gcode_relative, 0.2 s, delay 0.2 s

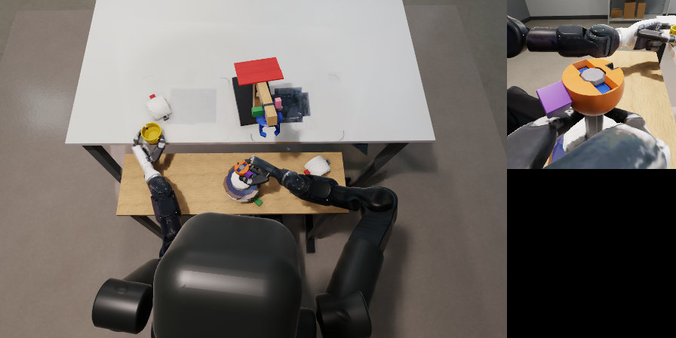R 403 23 52, -29 88 -37, 95 29 -7, 11, tips -2 97 166, 6 133 171, -6 102 117, -26 105 118, -44 107 116. L 552 340 26, 98 -21 0, 21 98 0, 68, tips -6 64 181, -5 149 188, 9 98 122, 27 101 123, 45 104 119. Camera 12 -37 1085, 37 1 -93, 4 -100 0

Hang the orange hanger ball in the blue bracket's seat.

T1 G91 G1 X0.0 Y0.3 Z-0.4 A0.3 B-0.1 C0.0 S41.7
T2 G91 G1 X0.0 Y0.0 Z0.0 A0.0 B0.0 C0.0 S22.4
